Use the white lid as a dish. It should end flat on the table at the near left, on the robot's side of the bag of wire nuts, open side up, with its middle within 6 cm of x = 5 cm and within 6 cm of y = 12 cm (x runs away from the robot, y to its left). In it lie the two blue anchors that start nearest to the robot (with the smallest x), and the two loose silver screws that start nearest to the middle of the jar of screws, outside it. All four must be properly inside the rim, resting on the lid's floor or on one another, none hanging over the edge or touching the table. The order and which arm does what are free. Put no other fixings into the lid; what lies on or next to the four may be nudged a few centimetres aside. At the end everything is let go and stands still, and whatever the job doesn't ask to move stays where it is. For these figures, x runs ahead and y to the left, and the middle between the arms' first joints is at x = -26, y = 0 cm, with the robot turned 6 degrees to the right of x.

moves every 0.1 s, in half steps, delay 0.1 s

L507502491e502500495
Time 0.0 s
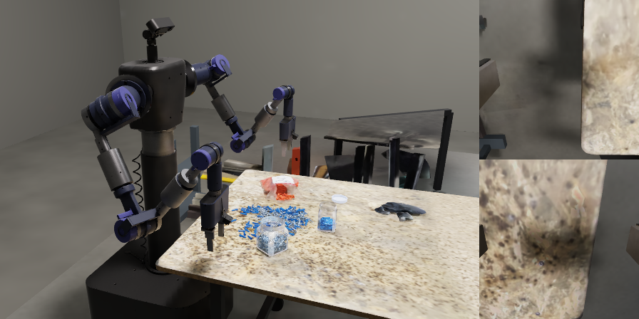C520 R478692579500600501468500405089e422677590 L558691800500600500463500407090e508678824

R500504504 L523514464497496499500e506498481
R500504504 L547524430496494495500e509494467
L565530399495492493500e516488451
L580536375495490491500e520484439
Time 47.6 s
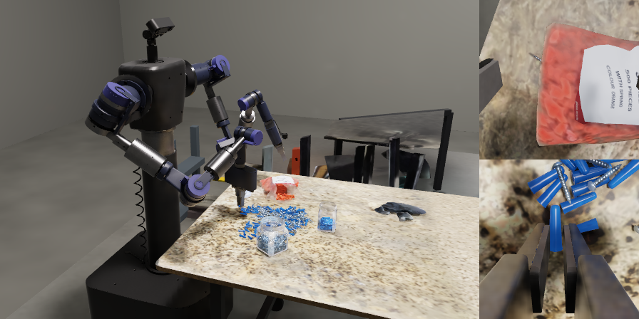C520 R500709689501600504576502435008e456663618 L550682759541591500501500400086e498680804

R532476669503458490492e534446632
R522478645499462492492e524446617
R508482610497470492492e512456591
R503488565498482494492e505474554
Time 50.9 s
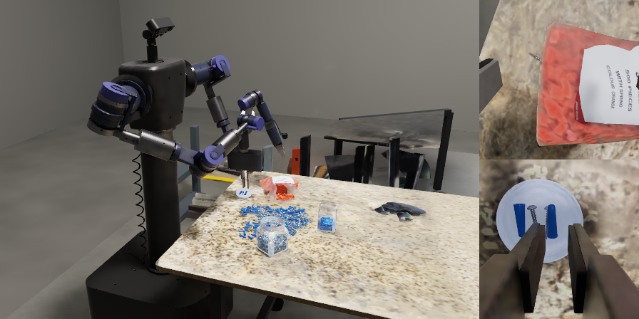C520 R506708729505600506594497465014e462652650 L550682759541591500501500400086e498680804

hold
hold
R496492489e500506489
R485474461503502501500e503514461
R474454424e502524431
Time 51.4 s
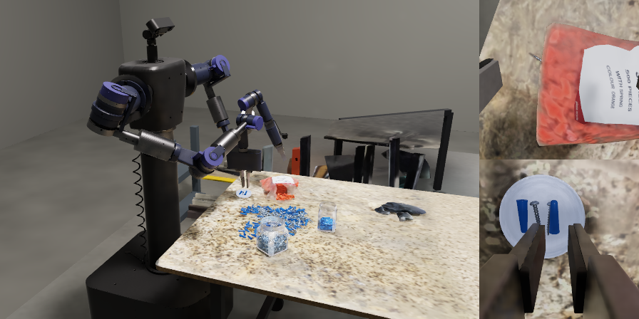C520 R504706727506600506594497465014e461653648 L550682759541591500501500400086e498680804

R464446392503500501500e499528411
R458446381e495528406
R461458389497500499500e493522417
R473476427e495512451
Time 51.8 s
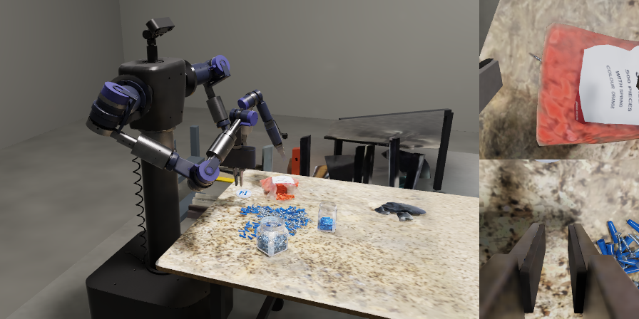C520 R497695705505600508594498465014e461658632 L550682759541591500501500400086e498680804

R491492469e497504480
R500498494
hold
hold
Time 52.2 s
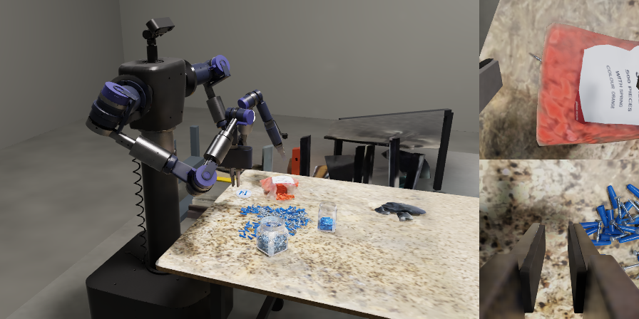C520 R494693699506600507594497466014e460660626 L550682759541591500501500400086e498680804

hold
hold
hold
hold
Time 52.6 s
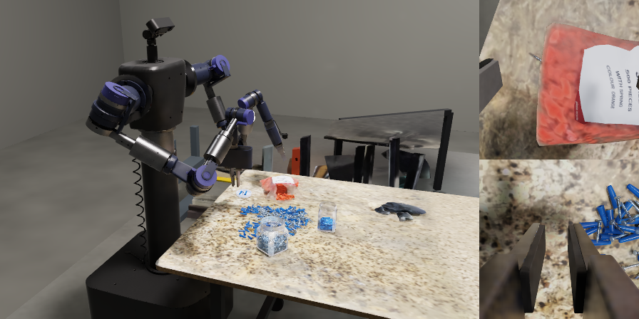C520 R494693699506600507594497465014e460660626 L550682759541591500501500400086e498680804

hold
hold
hold
hold
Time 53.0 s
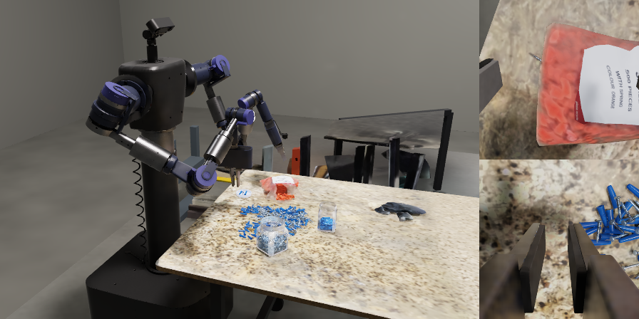C520 R494693699506600507594497465014e460660626 L550682759541591500501500400086e498680804

hold
hold
hold
hold
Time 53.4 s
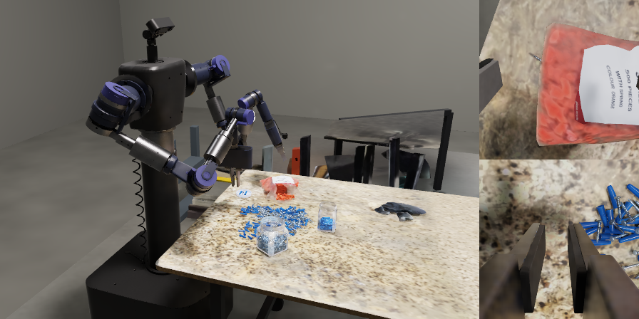C520 R494693699506600507594497465014e460660626 L550682759541591500501500400086e498680804

done
